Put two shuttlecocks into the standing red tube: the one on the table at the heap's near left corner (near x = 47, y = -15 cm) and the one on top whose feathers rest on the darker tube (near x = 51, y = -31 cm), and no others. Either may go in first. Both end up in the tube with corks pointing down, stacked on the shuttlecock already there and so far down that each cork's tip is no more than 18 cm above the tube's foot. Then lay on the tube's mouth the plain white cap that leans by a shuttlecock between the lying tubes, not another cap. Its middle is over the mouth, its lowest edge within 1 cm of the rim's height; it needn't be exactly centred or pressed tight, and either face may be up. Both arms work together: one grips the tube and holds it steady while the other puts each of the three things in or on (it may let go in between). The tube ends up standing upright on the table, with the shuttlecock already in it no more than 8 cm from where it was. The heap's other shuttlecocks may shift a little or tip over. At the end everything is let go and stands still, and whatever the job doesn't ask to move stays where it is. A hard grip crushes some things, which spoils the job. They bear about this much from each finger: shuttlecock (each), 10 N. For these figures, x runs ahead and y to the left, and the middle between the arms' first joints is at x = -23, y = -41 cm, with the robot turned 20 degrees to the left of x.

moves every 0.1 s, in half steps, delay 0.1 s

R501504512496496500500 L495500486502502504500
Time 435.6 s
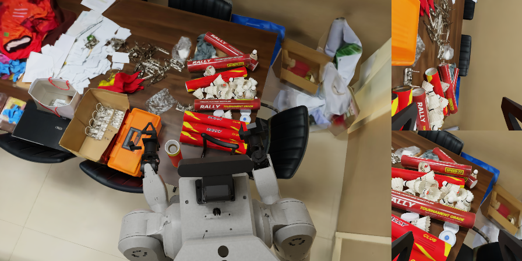C573 R566815360494536593595473517089e590804204 L445815351494536593498407535090e484804197

R498512524492492501500 L486500471503504510500
R500522554484482503491 L481506438508512525500e395472404
R502530580480476502491 L475514412511518539500e363454373
R504540605478472502494 L475518388518526558500e347430350
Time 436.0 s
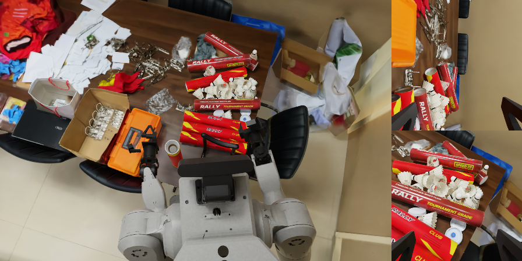C573 R564822367482547587592478531080e595806214 L443814345496529595508405530090e477800188

R503546617478472502500 L480524368521532570500e360408345
R497562618474472502500e554506659 L491532361522538578500e375396354
R490572622474470502500e547498668 L499534357524542582500e390392369
R486582627472470502500e536492675 L516540371523544586500e406404396
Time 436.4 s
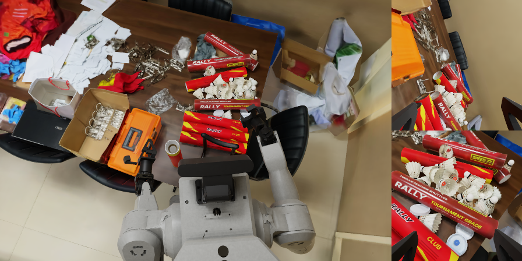C573 R563831383468557576586485548080e603808236 L441816328502516599546412513090e459789169

R486588633472470502500e526484687 L529544386525544586500e420418422
R479598637470468504500e513478696 L549548416522540578500e437448455
R473606640468466503500e496470706 L554548448519532566500
R467608638470468504500e482466703 L554534472522528558500
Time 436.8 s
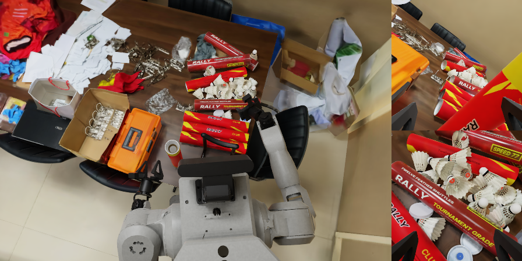C573 R560844397458566563579493560080e606806257 L450825310522507597585449485090e448779158

R464606632470468504500e468460700 L552526478524530558500
R471584610476474502500e469464668 L527516488513518535500
R477568592480480502500e467466644 L521514494512514531500e494506506
R480552579484484501500e467468620 L531514492517518541500e497508508
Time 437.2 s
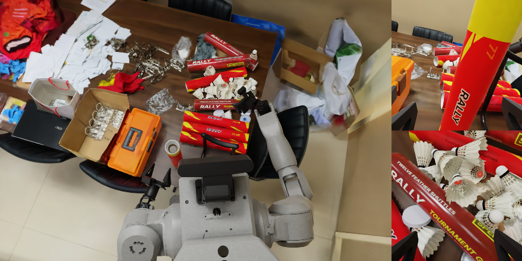C573 R556857409451572550572501570080e603803275 L458829307535506593592479466090e444778158

R484528555490490501500e474478582 L528514496515518535500
R487506533496494502500e482488545 L516508501510512521500
R493494513 L502500506507504511500
L496496506504502504500
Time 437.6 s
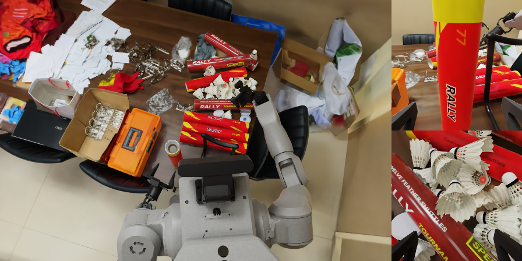C573 R553860416448573544568505573080e600801286 L463832306543506590590499457090e444779159

R498504500 L494496506
L496496504
L496498504
L496498504
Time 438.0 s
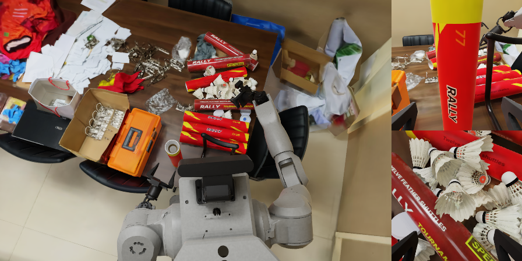C573 R554861416448573544568505573080e600801287 L463831306543506590590499457090e444780160

L496498502
hold
hold
hold
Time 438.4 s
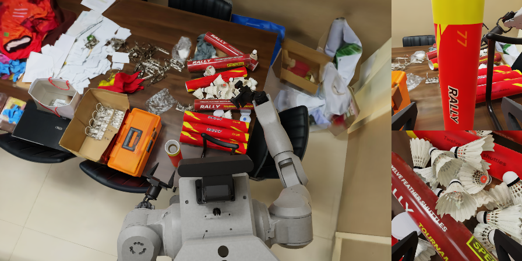C573 R553861416448573543568505573080e599801287 L463831306543505590590499457090e443780160

hold
R494506506
R487512513
R474526526
R459534535
R455538535
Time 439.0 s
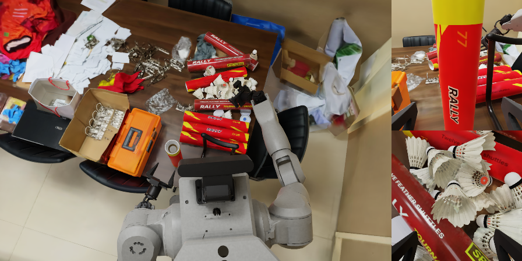C573 R550866419448574543568505573080e595800291 L463831306543505590590499457090e443780160

R457536533
R470532528
R478528524
R485516517
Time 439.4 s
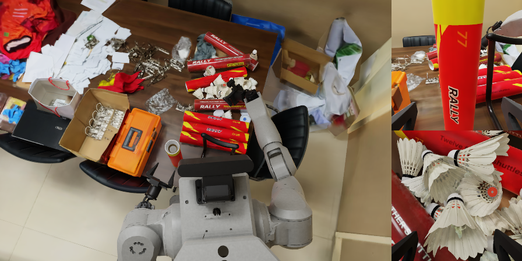C573 R544873424447573543568506573080e587798298 L463831306543505590590499457090e443780160

R489508511
R496502506502502500495
R500502504502502498495
R500502500500500498495
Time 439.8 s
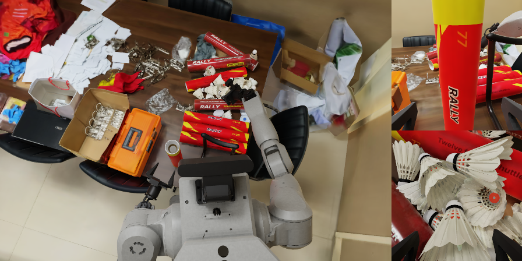C573 R542874426448573544568505573075e584798300 L463831306543505590590499457090e443780160

R500500500500500500495
R500502500500500500495
R502500500500500500495
R500502500500500500495
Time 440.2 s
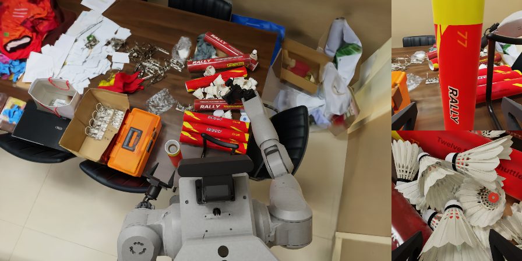C573 R542874426448573544568505573068e584798300 L463831306543505590590499457090e443780160

R500500500500500500495
R500500500500500500495
R500498500500500500495
R500500500500500500495
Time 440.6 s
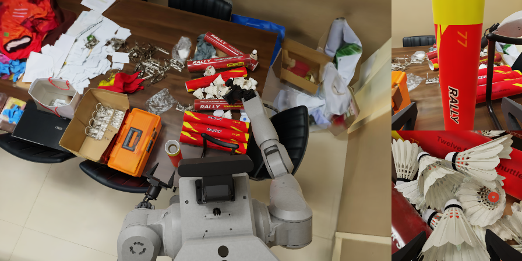C573 R542874426448573544568505573060e584798300 L463831306543505590590499457090e443780160

R500500500500500500495
R500500500500500500495
R500500500500500500495
R500500500500500500495
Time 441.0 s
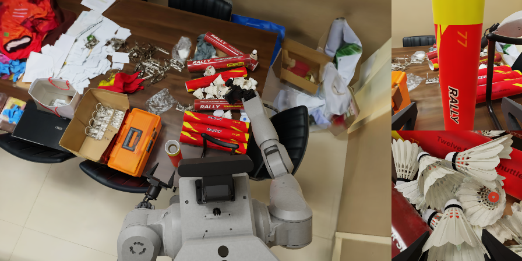C573 R542875426448573544568505573053e584798300 L463831306543505590590499457090e443780160

R500500500500500500495
R500500500500500500495
R500500500500500500495
R500500500500500500495
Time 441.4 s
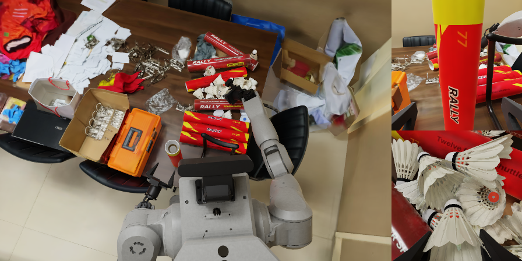C573 R542875426448573544568505573049e584798300 L463831306543505590590499457090e443780160

R500500500500500500509
hold
R502494498
R502488498
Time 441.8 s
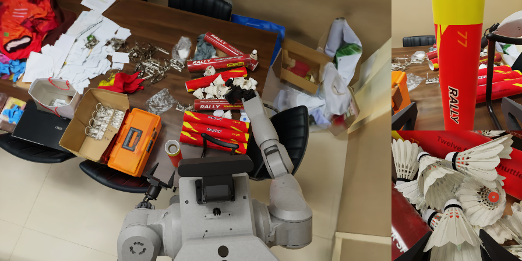C573 R542874426448573544568505573049e585798300 L463831306543505590590499457090e443780160

R506468496
R513456491
R519442487
R521434488
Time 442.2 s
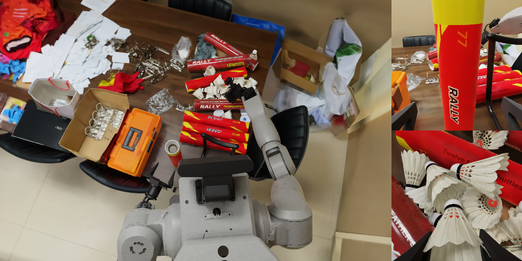C573 R542866425448573544568504573049e588798298 L463831306543505590590499457090e443780160

R517444491
R512460495
R506484494
R506498494
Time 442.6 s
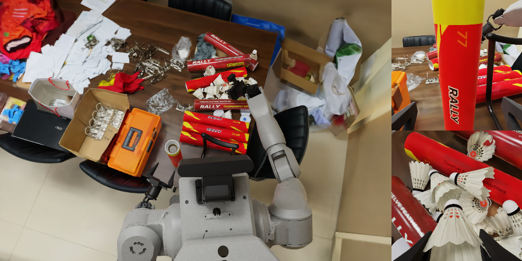C573 R544856424448573545568504573049e592799295 L463831306543505590590499457090e443780160

R502504494
R502504496
R502504496
R504502496
R504502498
hold
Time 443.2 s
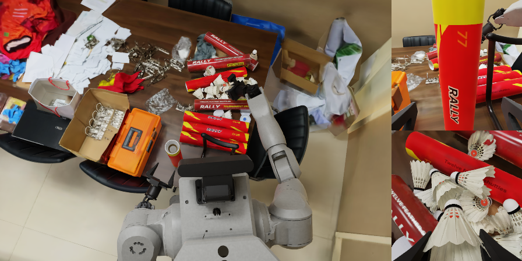C573 R544857424448573544568504573049e593799294 L463831306543505590590499457090e443780160

hold
hold
R498482498498496498500 L505500508
R494466494496492496500 L509500519
R487426485495480492500 L517502539
